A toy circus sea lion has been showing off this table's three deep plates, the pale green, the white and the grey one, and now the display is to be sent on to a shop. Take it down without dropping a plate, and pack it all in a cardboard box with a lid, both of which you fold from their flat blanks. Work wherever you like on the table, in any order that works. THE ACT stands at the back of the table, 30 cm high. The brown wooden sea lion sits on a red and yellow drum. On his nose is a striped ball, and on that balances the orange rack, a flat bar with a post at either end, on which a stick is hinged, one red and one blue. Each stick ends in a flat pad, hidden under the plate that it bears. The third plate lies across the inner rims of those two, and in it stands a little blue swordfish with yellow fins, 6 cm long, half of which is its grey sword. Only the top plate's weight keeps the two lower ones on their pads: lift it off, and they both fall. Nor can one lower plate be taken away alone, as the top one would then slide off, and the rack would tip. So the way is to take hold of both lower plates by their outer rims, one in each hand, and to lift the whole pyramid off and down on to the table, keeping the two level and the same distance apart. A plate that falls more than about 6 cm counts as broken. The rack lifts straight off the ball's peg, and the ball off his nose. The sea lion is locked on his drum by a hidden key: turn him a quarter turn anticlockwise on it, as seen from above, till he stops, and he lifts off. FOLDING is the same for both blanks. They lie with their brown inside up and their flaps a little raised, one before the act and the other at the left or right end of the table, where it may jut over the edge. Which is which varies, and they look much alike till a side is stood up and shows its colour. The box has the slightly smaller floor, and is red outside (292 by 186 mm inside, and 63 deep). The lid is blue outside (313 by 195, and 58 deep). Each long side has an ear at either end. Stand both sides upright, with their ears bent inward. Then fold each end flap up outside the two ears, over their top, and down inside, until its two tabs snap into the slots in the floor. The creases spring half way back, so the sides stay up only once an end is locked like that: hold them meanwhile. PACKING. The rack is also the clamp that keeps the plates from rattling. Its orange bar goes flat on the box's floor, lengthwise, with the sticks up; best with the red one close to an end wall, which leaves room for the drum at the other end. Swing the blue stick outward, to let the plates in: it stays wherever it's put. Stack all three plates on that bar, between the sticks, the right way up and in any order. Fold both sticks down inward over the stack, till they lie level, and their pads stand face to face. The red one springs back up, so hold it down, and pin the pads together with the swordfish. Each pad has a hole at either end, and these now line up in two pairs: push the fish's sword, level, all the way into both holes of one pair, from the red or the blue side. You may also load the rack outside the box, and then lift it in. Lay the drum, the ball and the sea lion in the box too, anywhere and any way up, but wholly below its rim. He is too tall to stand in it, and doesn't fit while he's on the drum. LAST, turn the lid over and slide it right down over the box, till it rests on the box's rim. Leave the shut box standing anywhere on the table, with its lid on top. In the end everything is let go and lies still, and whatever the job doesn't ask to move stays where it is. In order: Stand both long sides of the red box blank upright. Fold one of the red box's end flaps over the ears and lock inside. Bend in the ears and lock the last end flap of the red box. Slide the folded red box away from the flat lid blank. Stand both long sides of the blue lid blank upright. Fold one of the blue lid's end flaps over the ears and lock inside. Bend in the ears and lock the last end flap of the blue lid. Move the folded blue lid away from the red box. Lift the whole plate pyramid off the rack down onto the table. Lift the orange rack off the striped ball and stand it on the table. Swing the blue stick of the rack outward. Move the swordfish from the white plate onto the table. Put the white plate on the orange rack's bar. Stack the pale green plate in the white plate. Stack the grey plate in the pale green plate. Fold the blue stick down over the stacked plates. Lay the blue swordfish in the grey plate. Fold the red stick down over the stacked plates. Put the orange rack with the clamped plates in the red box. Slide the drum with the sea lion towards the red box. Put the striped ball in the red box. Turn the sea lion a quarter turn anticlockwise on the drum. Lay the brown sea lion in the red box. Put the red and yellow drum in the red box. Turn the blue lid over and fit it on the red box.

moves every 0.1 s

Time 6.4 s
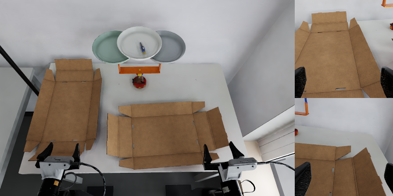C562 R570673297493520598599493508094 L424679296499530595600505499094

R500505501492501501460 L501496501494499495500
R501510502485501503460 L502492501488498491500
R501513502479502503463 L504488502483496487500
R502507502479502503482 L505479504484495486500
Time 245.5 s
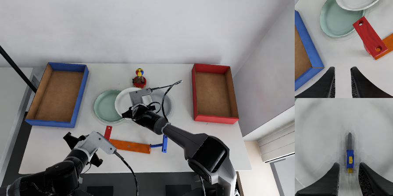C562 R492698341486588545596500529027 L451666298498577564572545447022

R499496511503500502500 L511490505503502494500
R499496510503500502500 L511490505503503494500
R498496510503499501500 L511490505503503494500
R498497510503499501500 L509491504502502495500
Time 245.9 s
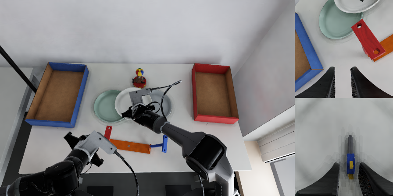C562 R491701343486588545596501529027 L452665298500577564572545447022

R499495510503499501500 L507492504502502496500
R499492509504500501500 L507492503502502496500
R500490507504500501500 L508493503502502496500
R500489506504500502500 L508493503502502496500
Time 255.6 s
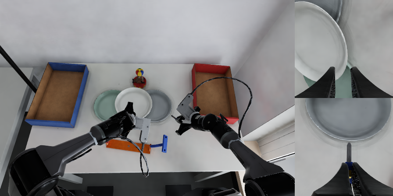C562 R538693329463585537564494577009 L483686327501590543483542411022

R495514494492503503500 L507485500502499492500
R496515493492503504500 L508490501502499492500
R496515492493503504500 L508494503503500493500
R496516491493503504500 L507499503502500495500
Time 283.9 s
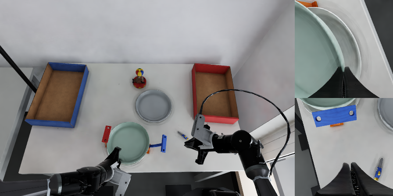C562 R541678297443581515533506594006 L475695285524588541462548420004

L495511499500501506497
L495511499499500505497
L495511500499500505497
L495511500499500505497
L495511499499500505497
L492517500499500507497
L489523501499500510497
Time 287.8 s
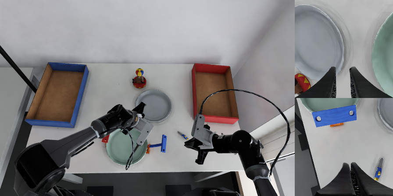C562 R541678297443581515533506594006 L496690329525590536447544428020

L509511509
L508509507
L507507506
L506507506
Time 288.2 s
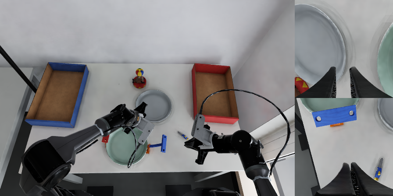C562 R541678297443581515533506594006 L497694331525590536447544428020

L506507506
L506507506
L506506506500500497500
L505503504
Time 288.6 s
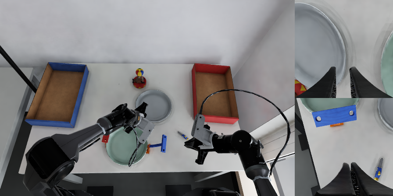C562 R541678296443581515533506594006 L497696333526590536447544428020

L505500503
L504499502
L504499502
L504499502
L504499502
L504499501
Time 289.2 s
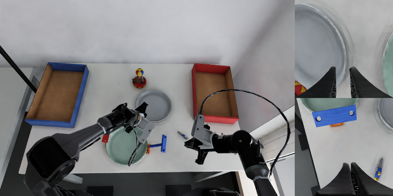C562 R541678296443581515533506594006 L498697333526590536446544428020

L503499501
L503498501
L502499501
L502499501
L502499501
L502499501
L502499501
L502499501
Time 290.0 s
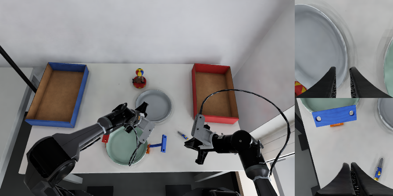C562 R541678296443581515533506594006 L498696333527589536447545428020

L502499501
hold
hold
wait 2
L497511502501503501500
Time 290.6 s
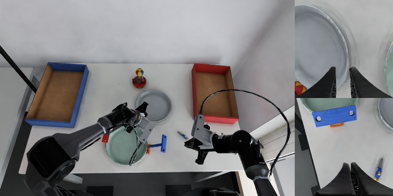C562 R541678296443581515533506594006 L499696333528589536448546428020

L493522503502507502500
L496527505501507503500
L500527506500505503500
L504519505
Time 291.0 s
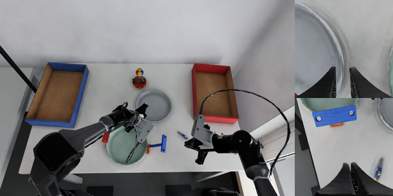C562 R541678296443581515533506594006 L498704335528589535442545432020

L505512505
L504505505
L503502503
L502500501500500499479
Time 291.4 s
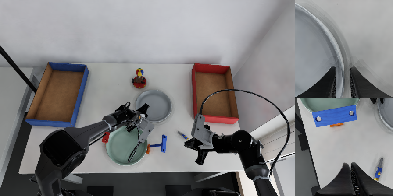C562 R541678296443581515533506594006 L499707337528589535443545432014

L501499500500500499479
L500499500500500500492
hold
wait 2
L498475497
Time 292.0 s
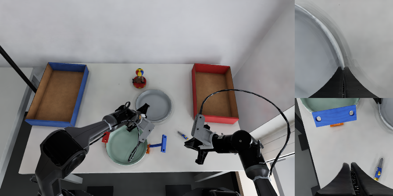C562 R541678296443581515533506594006 L500707337528589535442545432003

L497451495
L497434494
L498426494
L495430488501499499497
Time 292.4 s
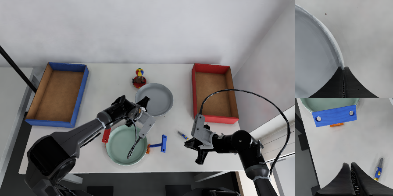C562 R541678296443581515533506594006 L499688336528589536443545431003

L492435482500498500497
L489451472500497500497
L488464464499497501497
L488477464499497501497
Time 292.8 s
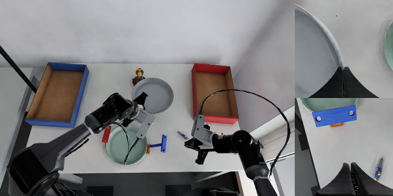C562 R541678296443581515533506594006 L496671329528589537446547430003

L486489460499496501497
L485496457499495501497
L486499458499495501497
L486500459499495502497
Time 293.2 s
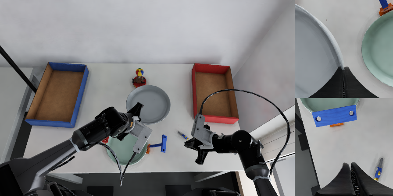C562 R541678296443581515533506594006 L493668318527588538450547427003

L485501458499495502497
L485503460499495502497
L484503460499495503497
L484503460499495503497
